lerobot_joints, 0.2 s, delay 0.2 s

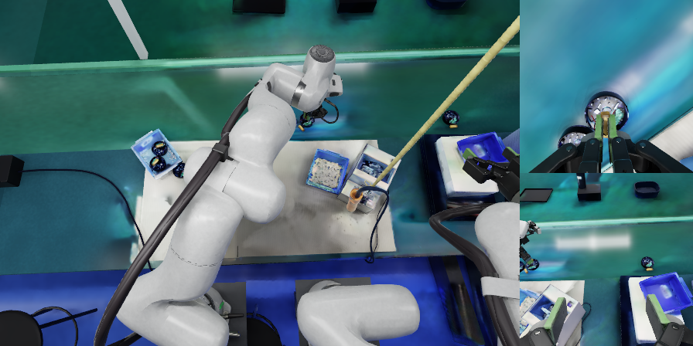R joints 2 -56 -58 -154 -2 155 -53, 351 -542 380, 83 1 -56, 1 -100 -1, 91. L joints -28 55 -4 -70 3 125 12, 651 -184 39, 0 0 -100, -67 -75 0, 9. Camera 63 -5 1114, 33 0 -95, -3 -100 -2
{"right_j1.pos": 2.5, "right_j2.pos": -56.2, "right_j3.pos": -58.4, "right_j4.pos": -153.9, "right_j5.pos": -1.9, "right_j6.pos": 155.1, "right_j7.pos": -52.7, "right_grip.pos": 100, "left_j1.pos": -27.9, "left_j2.pos": 54.7, "left_j3.pos": -3.6, "left_j4.pos": -70.1, "left_j5.pos": 3.4, "left_j6.pos": 124.8, "left_j7.pos": 11.9, "left_grip.pos": 10}

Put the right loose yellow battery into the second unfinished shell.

{"right_j1.pos": 2.5, "right_j2.pos": -56.2, "right_j3.pos": -58.4, "right_j4.pos": -153.9, "right_j5.pos": -1.9, "right_j6.pos": 155.1, "right_j7.pos": -52.7, "right_grip.pos": 100, "left_j1.pos": -28.0, "left_j2.pos": 56.4, "left_j3.pos": -3.4, "left_j4.pos": -69.4, "left_j5.pos": 3.5, "left_j6.pos": 125.9, "left_j7.pos": 11.8, "left_grip.pos": 0}
